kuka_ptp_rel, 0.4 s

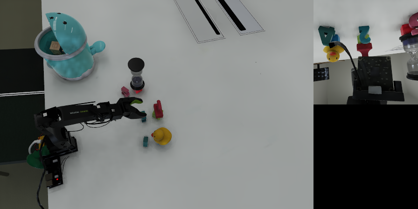R joints -4 3 21 0 -188, 205 10 94, 91 7 -42, -2 99 12, 31. Camera 148 -200 523, 21 43 -88, 94 -34 6

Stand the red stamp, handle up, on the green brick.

PTP_REL {A1 0.00, A2 -9.14, A3 1.02, A4 7.89, A5 0.00}
GRIP(32.1)
